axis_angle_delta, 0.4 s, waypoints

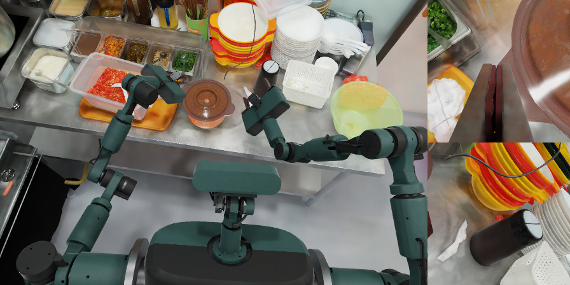R 605 -85 204, 92 21 -32, 38 -63 68, 86. L 661 185 136, 53 -41 -74, -71 -70 -11, 0. Camera -4 42 1100, 41 1 -91, 6 -100 2

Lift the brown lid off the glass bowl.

right position: -4.4 5.1 -1.8; rotation: -0.81 -0.26 0.53 23.7
left position: 0.0 0.0 0.0
